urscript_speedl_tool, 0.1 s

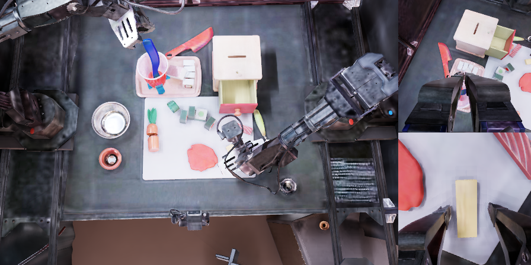R 124 1049 182, -13 95 29, 87 -3 49, 45. L -114 724 438, 58 78 23, 36 0 -93, 0. Camera 1070, 1 97 24, 100 -1 0

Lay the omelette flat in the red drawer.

speedl(in_tool([-0.002, -0.010, -0.006, 0.06, 0.01, 0.01]), a=5) # right
rq_move(120) # right
speedl(in_tool([0.000, 0.000, 0.000, 0.00, 0.00, 0.00]), a=5) # left
rq_move(255) # left
